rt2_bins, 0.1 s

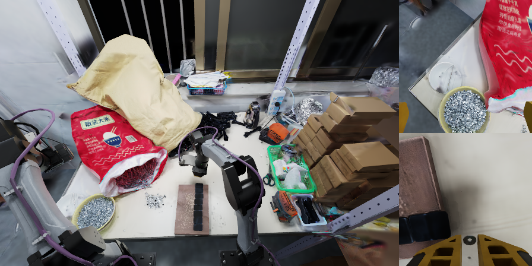R 354 -49 79, 3 18 -98, 98 -18 -1, 9. L 235 443 354, 46 41 -79, 67 -74 0, 93. Camera -91 -50 827, 69 -1 -72, -3 -100 -1

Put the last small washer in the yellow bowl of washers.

0 123 139 129 131 127 128 249 128 128 128 128 128 128 0
